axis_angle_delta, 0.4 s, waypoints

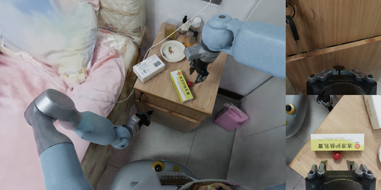R 506 -135 79, 0 0 -100, 94 34 0, 50. L 435 33 -211, 62 -52 -59, -64 -77 1, 0. Camera 122 79 807, 38 1 -93, 3 -100 0

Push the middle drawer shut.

right position: 0.0 0.0 0.0; rotation: 0.58 -0.55 0.60 0.2; gripper: 4.9
left position: 1.8 -0.4 0.5; rotation: -0.14 -0.93 0.34 0.9
